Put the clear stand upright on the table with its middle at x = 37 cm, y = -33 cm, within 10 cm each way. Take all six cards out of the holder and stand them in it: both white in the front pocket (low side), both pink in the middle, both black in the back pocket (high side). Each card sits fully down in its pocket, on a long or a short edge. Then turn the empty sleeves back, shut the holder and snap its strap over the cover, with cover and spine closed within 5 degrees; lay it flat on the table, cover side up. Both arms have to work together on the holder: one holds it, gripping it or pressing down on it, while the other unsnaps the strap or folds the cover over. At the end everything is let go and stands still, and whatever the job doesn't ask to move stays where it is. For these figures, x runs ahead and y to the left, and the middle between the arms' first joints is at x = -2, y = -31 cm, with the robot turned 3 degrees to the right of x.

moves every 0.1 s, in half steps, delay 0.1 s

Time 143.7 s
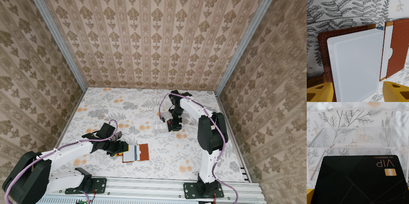C550 R535693367488599497492502600085 L463703325557582507582443506048

R490516494 L496510494
R490516494 L496508494
R490516494 L496508496
R490516494 L496508496
R490516494 L496508494
R492514494 L496508496
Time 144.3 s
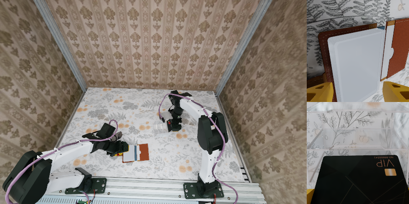C550 R534694367488599497491502600085 L462704325556582506582443506048

R496508498 L496508496
R498506500 L496506496
R498506500 L496506496
R498504498 L496506496
R498506498 L496506496
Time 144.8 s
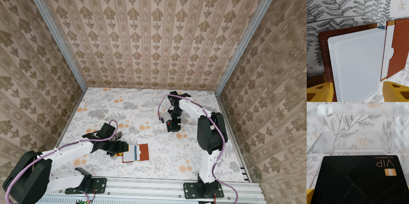C550 R534694367488599498492501600085 L462704325556582506582443506048

R498504498 L496506496
R498504498 L496506496
R498504498 L498506496
R498504498 L498506496
R498504498 L498504496
R498504498 L498504496
R498504498 L498502496
R500504498 L498502496
R500504498 L498502496
R500504498 L498502496
R500504498 L498502496
R500504498 L498502496
R500504496
R500504496
R500504496
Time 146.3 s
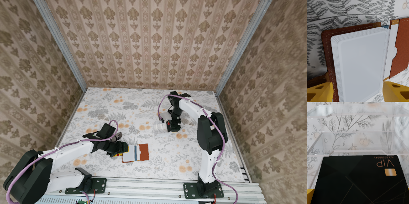C550 R534694367488599498492501600085 L462705324556583505583444507048

R500504496
R500504496498500500514
R500504496498500500508
R500504496500500500506
R498504496
R498504496
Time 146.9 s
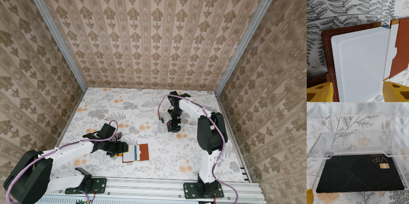C550 R534695367489599498492501600092 L462705324556583505583444507048

R498502494
R496494498
R494484502
R494476504
R492468506
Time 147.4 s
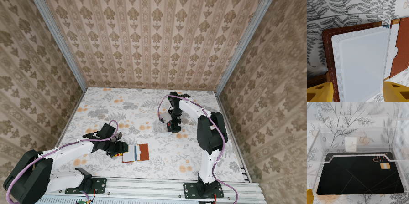C550 R534695367490599498492501600092 L462705324556583505583444507048

R492460508
R494456508
R498450502496500508500
R500446498495500512500
R500440494495500518500
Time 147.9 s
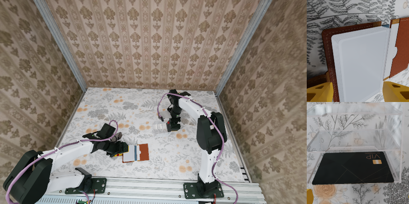C550 R533691368488599499492500600092 L462705324556583505583444507048

R500438494495500520500
R504446494497500516500
R506452498499500512500
R506460498500498510500
R506460500502498508500
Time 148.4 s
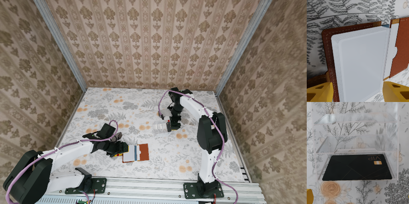C550 R532688367483598496493503600092 L462705324556583505583444507048

R506462502502498508500
R506462502502500508500
R506462502502500508500
R508462502504500508500
R508462502504500508500
R508462504504500508500
R508462502504500508500
R508462502504500508500
R508462502504500508500
R508462502504500506500
R508462502504500506500
R506462502504500506500
R504462502504498506500
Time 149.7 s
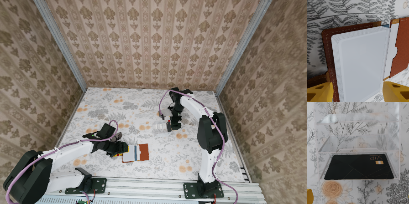C550 R532688367482598495493504600092 L462705324556583505583444507048

R502462504504498506500
R504464504504498506500
R504466504504500506500
R504468502504500506500
R504468502504500506500
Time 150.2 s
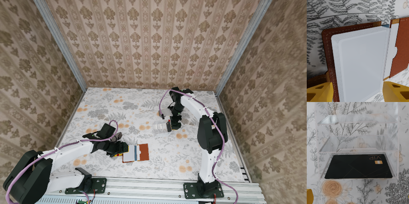C550 R532687367482598495492503600092 L462705324556583505583444507048

R504468502504500504500
R504468502504500504500
R504468502504500504500
R504468502504500504500
R504468502504500504500 L504500502
R504472502504500504500 L508500502
R502478500 L510500502
R502482498 L512500505
R500486500 L512500509
